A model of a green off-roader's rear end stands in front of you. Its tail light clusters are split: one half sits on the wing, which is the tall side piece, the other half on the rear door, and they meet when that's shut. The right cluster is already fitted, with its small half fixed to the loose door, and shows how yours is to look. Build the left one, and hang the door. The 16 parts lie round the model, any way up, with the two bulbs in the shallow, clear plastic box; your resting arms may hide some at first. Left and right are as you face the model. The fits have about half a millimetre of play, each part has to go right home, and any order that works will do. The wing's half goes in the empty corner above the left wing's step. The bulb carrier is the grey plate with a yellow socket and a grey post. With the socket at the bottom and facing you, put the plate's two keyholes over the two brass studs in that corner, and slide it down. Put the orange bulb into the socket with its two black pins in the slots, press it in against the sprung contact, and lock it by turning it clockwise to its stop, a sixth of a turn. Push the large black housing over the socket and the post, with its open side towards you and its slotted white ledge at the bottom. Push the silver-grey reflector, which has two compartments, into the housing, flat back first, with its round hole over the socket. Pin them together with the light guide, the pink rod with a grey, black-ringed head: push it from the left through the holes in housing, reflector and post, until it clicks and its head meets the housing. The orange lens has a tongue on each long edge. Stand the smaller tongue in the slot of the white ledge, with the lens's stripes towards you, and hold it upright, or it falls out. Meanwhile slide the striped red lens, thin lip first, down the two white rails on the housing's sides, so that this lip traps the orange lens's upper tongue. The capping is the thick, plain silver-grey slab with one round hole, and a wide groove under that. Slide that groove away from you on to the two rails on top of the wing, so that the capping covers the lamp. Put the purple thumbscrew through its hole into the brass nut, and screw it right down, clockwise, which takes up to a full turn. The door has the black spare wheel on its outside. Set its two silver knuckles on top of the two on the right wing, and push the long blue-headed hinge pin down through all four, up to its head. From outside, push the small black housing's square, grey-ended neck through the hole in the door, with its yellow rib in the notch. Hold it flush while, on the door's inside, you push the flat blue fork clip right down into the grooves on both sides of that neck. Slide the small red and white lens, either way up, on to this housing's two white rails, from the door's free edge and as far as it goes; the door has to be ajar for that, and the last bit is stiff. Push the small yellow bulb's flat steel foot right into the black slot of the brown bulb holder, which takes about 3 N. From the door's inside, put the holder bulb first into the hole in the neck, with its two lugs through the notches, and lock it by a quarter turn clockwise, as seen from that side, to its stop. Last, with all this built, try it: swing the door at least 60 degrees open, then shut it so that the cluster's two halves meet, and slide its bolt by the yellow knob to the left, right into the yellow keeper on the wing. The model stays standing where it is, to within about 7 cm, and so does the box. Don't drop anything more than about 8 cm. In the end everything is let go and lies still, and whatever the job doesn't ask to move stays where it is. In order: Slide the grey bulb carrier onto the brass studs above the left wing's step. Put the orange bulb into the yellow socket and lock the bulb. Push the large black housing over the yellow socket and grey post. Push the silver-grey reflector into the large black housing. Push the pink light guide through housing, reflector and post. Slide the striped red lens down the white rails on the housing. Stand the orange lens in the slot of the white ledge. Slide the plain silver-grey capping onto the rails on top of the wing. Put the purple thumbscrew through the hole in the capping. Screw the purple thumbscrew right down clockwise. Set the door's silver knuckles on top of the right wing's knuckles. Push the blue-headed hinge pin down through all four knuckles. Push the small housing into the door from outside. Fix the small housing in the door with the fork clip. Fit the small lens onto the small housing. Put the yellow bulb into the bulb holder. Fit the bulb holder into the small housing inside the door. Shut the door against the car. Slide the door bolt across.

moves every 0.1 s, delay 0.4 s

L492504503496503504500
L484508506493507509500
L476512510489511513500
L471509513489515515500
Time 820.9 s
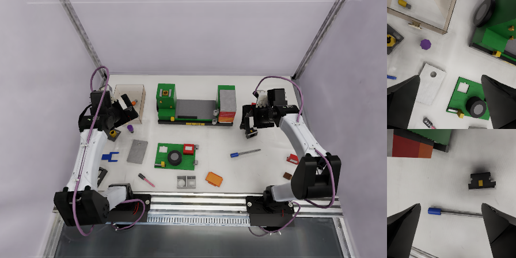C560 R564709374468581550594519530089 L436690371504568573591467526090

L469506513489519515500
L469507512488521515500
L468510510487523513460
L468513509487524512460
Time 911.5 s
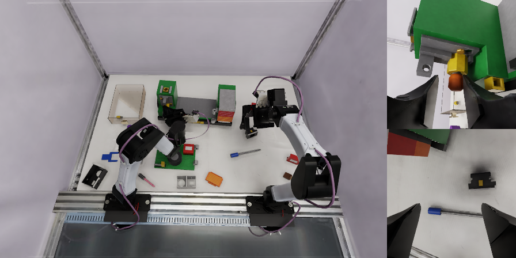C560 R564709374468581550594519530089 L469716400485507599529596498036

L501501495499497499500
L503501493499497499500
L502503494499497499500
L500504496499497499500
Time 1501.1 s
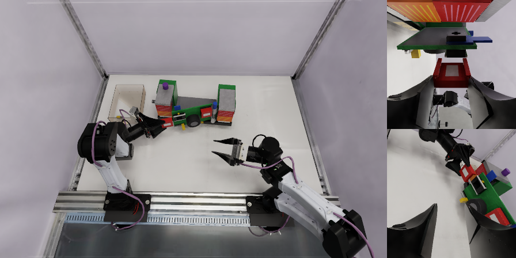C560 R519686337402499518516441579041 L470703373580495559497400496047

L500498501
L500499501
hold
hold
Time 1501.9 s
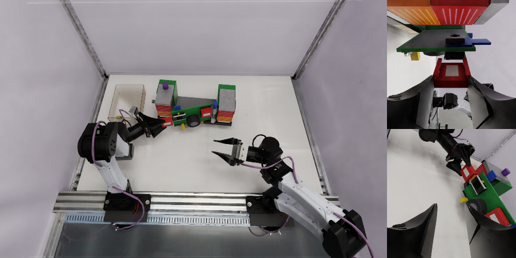C560 R519686337402499518516441579041 L470703373579495561497400495047

L499495501503501500490
L499496501503501500490
L499500499
L498503498501500501490
L498506497
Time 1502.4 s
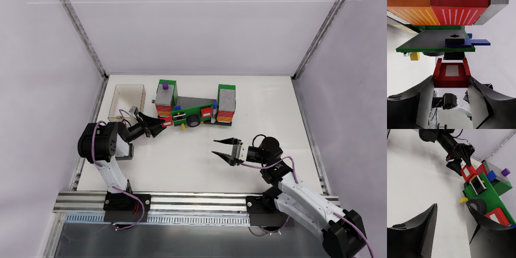C560 R519686337402499518516441579041 L470703374579494561496400496047

L498506496
L498506496
L498504496
L498503496
L499503496
L499503496
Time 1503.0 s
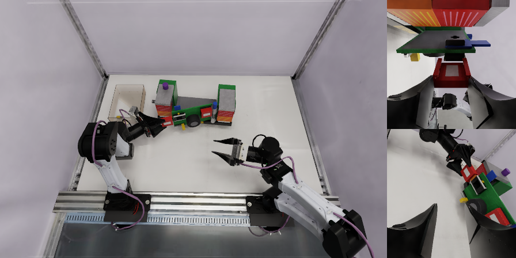C560 R519686337402499518516441579041 L470703374579495561496400496047

L499502496
L500500496
L500497498503500500490
L500496499504500500490
L500495499504500500490
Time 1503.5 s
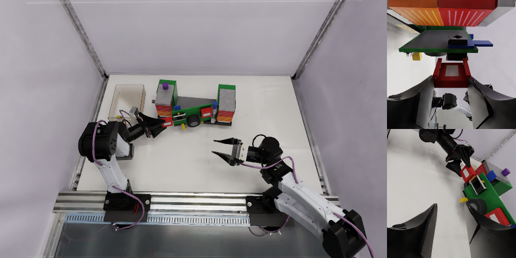C560 R519686337402499518516441579041 L470704374579496561496400498047

L500495499504500500490
L500495499504500500490
L500495500504500500490
L500495500504500500490
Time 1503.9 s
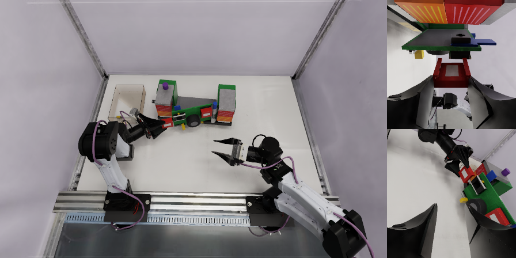C560 R519686337402499518516441579041 L470705373579496561497400498046

L500495500504500500490
L500496500503500500490
L500499500501500500490
L500500500500500500490
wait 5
L502494502501500500490
L504489504503500500490
L504485505504500499490
L504482507504500499490
L502484506504500500490
L501488504
L501492503
L501495504
L501495504
L500495504
L500495504
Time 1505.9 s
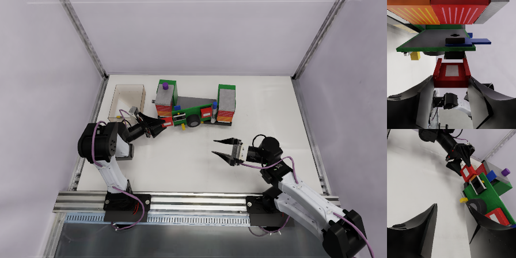C560 R519686337402499518516441579041 L470703373579495561497400495046

L500495504
L501495504
L500496503
L501497502
hold
L501503500497500499490
L501504500496500499490
L500504501496500499490
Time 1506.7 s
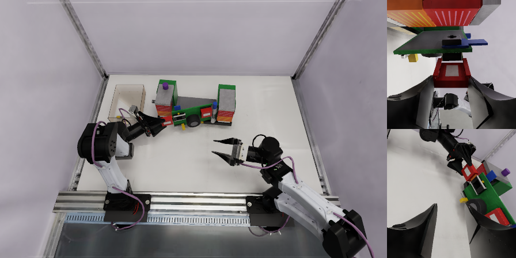C560 R519686337402499518516441579041 L470701374579493560497400493046

L500504501496500499490
L500504501496500500490
L500504501496500500490
L500505500496500500490
L502507500495500499490
L504509500493500499490
L504509500493500499490
L502509501494499500490
L500509502494499500490
L499509502494499500490
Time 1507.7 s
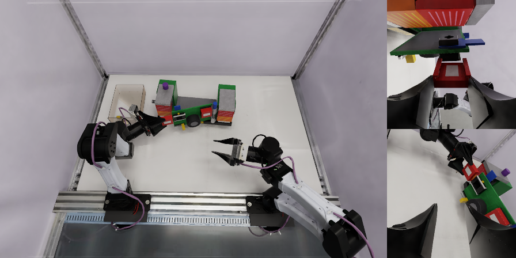C560 R519686337402499518516441579041 L471701374580493560497400492046

L500509501494499500490
L500509501494499500490
L500508501495500500490
L500506500497500500490
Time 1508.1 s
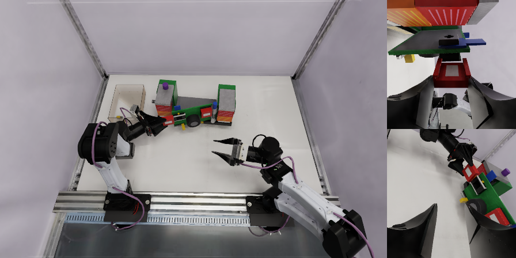C560 R519686337402499518516441579041 L472701374580493560496400493046

L500504500
L500502499
L500502499
L500502499
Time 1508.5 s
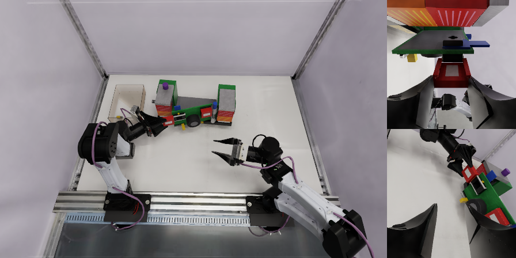C560 R519686337402499518516441579041 L472702374579495561496400497046

hold
hold
hold
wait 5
L500497499502500500490
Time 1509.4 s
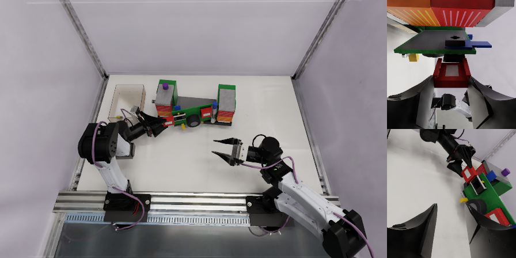C560 R519686337402499518516441579041 L472703374579496561496400498046

L500495499504500500490
L500495499504500500490
L500496499503500500490
L500499499
L500501499499500500490
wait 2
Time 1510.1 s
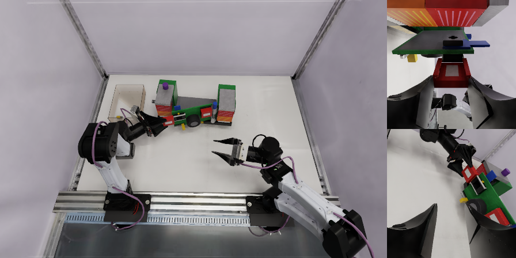C560 R519686337402499518516441579041 L472702374579494561496400495046

hold
hold
hold
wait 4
L500498500
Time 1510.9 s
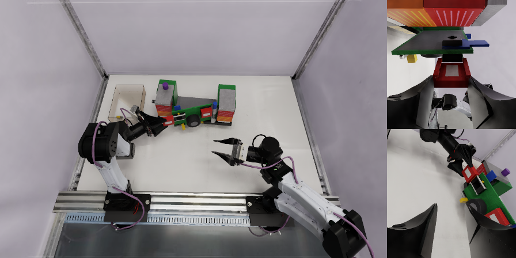C560 R519686337402499518516441579041 L472702374579494561496400495046

L500498500
L500497500
L500496500502500500490
L500496501
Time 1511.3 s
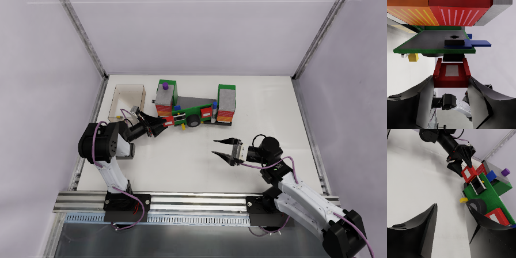C560 R519686337402499518516441579041 L472703374579495561496400497046

L501495501503500500490
L502494501504500500490
L502494501504500500490
L502494501504499500490
L501493501505499500490
L501493501505499500490
L501493501505500500490
L501494501504500500490
L501495501503500500490
L501497501
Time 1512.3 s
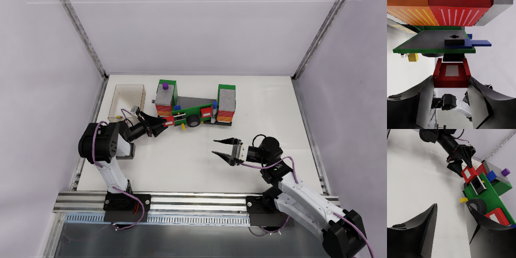C560 R519686337402499518516441579041 L472702374579495561496400496046

L501499502500499500490
L501500502
L500500501
hold
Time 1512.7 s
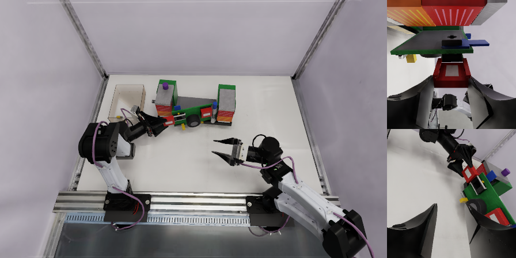C560 R519686337402498518516441579041 L472702374579494561496400494046

hold
hold
L503500501
L506500502
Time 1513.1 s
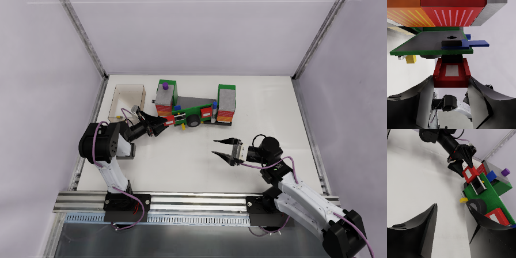C560 R519686337402498518516441579041 L472702374579494561496400494046

L510500503499501500490
L511500504
L512500506
L513500508
L514500509
L515500509
L515500508
